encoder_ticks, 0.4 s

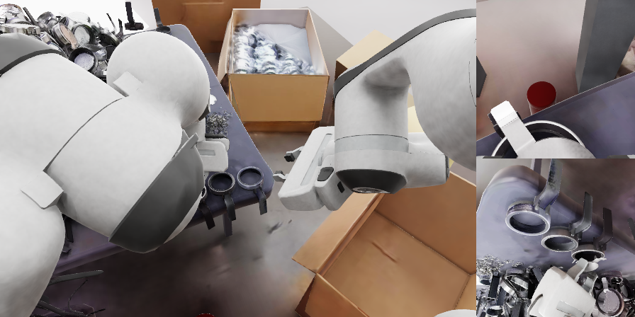R joints -52 -9 69 -153 111 135 84, 421 -116 185, 37 73 -57, -89 46 0, 44. L joints -55 49 42 -102 -38 95 -127, 463 111 54, -63 2 -77, 3 100 0, 56. Camera 32 -32 696, 62 2 -78, 2 -100 -1
1457,1949,2831,303,3307,3581,2999,44,1420,2609,2523,885,1618,3127,600,56

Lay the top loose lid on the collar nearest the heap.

1457,1949,2831,303,3307,3581,2999,45,1421,2602,2521,876,1588,3115,592,51
